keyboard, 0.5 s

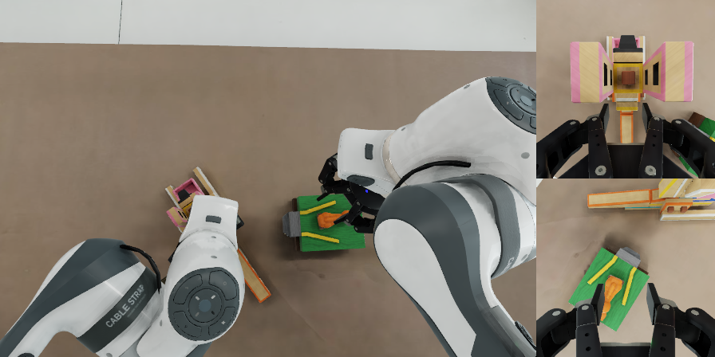R 125 603 39, -31 93 -22, -57 0 82, 47. L -104 680 -1, -15 97 21, 82 0 58, 47. Camera 864, 2 99 15, 100 -2 0

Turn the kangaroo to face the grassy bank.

R> x1 L> a2 f21 w3
